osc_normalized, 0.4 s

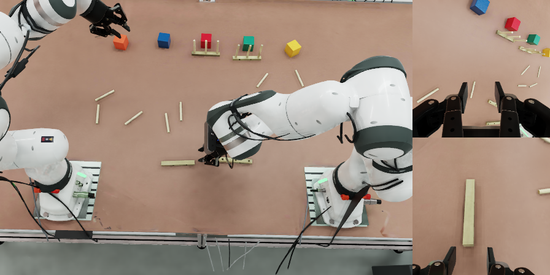R 98 7 67, -3 59 -80, 100 1 -2, 40. L 456 294 331, 17 -47 -87, 29 -82 50, 40. Camera -315 0 1169, 40 -1 -91, 2 -100 2

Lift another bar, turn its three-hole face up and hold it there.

[-0.010, -0.017, -0.010, -0.013, -0.012, 0.000, 0.10, 0.000, 0.000, 0.000, 0.000, 0.000, 0.000, 0.07]
